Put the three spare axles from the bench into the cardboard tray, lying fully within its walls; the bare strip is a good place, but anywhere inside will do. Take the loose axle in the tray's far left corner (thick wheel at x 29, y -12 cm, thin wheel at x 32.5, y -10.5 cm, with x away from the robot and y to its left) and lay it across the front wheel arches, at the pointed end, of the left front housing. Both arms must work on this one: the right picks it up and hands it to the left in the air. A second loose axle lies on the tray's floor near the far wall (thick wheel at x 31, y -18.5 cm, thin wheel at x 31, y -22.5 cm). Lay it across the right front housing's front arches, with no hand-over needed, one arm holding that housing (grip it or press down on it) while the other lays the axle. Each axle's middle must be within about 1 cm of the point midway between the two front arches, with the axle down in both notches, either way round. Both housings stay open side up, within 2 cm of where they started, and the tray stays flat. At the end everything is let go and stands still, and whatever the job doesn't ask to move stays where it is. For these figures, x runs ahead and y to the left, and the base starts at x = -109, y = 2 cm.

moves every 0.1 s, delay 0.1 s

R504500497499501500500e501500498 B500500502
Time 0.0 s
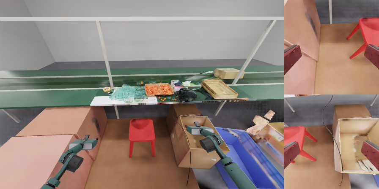C536 R603670375501565576600501497086e608635247 L395685356498568574600501503086e393638229 E500536

R510498487498503502500e502502491
R522496475497507503500e505503483
R533493463495510503500e508503477
R543490451494513503500e510503471
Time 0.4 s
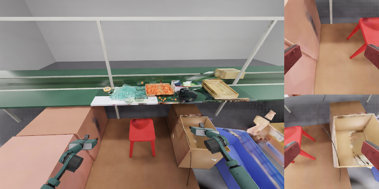C536 R614667366507569572599503487086e610636241 L395685356498568574600501503086e393638229 E500536

R549486441493515504500e511502466
R552482431493516504500e513500464
R552476424493517503500e513498460
R549473419493517502500e513495461
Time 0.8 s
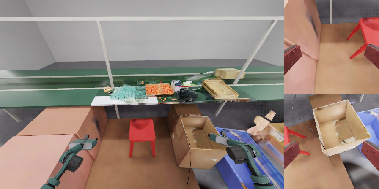C536 R638658336521576561592505461086e616635227 L395685356498568574600501502086e393638229 E500536

R544470418494517502500e513493461
R537468419495516501500e512491463
R529469424495514500500e511490466
R521471433496511500500e510490472
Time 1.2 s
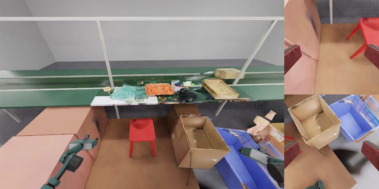C536 R656644301534581547579502439086e621632212 L395685356498568574600501502086e393638229 E500536

R515475445497509500500e507491477
R509482459498507500500e506493483
R503490477499503500500e503496490
R499497492e501498496
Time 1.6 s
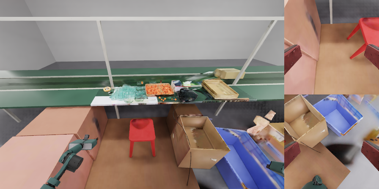C536 R662636283539582541572500431086e624630204 L395685356498568574600501502086e393638229 E500536

R498500498
R498501499
R497501500
R497501500
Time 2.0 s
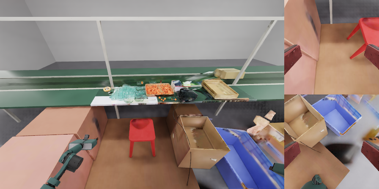C536 R662636283539582541572500431086e624629203 L395685356498568574600501502086e394638230 E500536

R498501500
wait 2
L505501501500501499500e501500502
L519503505498504498500e505500508
L539504511497508496500e511501518
L558502515496513494500e516500525
L576499517496517493500e519498532
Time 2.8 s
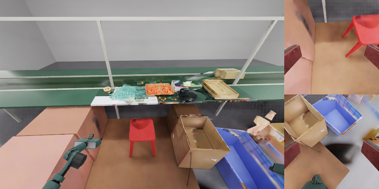C536 R662636283539582541572500431086e624629203 L410687359510571570599496490086e397638236 E500536

L592491518497521492500e523495538
L605482516498526491500e526492542
L615470512499529491500e529488546
L619458504501532491500e530483547
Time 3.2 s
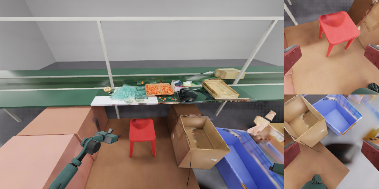C536 R662636283539582541572500431086e624629203 L455681365543570556587484453086e408634253 E500536

L619447494504535491500e531479546
L614439485506535491500e531475544
L606434476508535492500e530471541
L595433468510535493500e528469537
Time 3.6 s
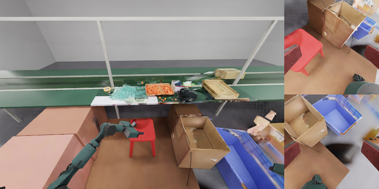C536 R662636283539582541572500431086e624629203 L505657359575559529547481414086e420624271 E500536

L581435462510532493500e526468532
L566441460510529493500e523470526
L552449462509525494500e520472521
L539459467508520496500e516476516
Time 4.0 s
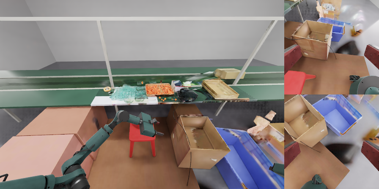C536 R662636283539582541572500431086e624629203 L535632343587549499503493400086e430613283 E500536

L526470474506515497500e512482511
L514483485503508498500e506490506
L505494495e502497502
hold
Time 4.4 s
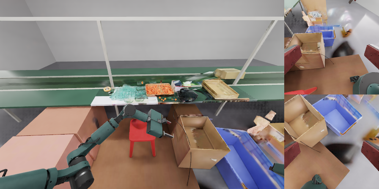C536 R662636283539582541572500431086e624629203 L543624335588547490489499401086e434607287 E500536

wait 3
B505498504
B509496508
B513494512
B516493514
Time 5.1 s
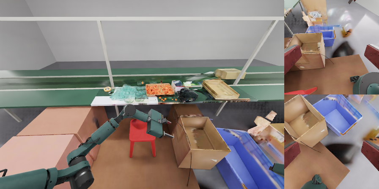C536 R662636285539582541573500431086e625629205 L542624336588547490489499401086e434607287 E500536

B517492515
B517493515
B517492515
B517493515
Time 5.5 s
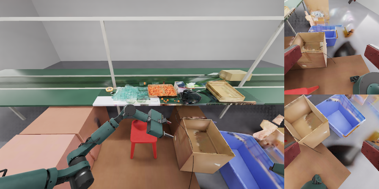C535 R665639285539582541572500431086e628632205 L546627337588547490489499401086e438610289 E500536

B517492515
B517492515
B517492515
B516493515
